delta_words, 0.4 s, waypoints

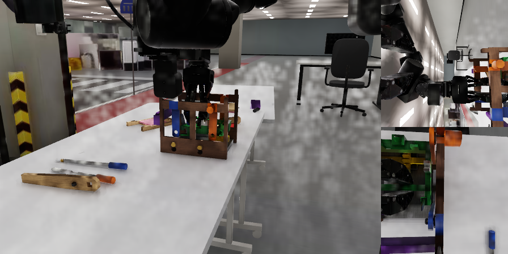R 18 233 909, -5 98 -17, -95 1 31, 12. L 37 -15 767, 42 4 91, -91 -1 42, 37. Camera 318, 0 27 96, 100 0 0

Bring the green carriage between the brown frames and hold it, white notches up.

R left 6 near 1 tipaway 0 close 12 L right 0 open 1
